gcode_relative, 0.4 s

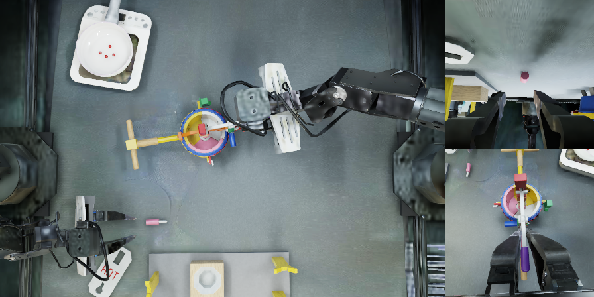R 97 -37 142, -11 63 -77, 98 18 0, 5. L -115 200 40, 3 -82 -57, 100 5 -3, 31. Camera 0 7 849, 7 0 -100, 0 -100 0

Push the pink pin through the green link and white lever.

T1 G91 G1 X0.0 Y0.0 Z0.0 A0.0 B0.0 C0.0 S0.0
T2 G91 G1 X0.0 Y-0.3 Z0.7 A0.0 B0.1 C0.1 S31.6
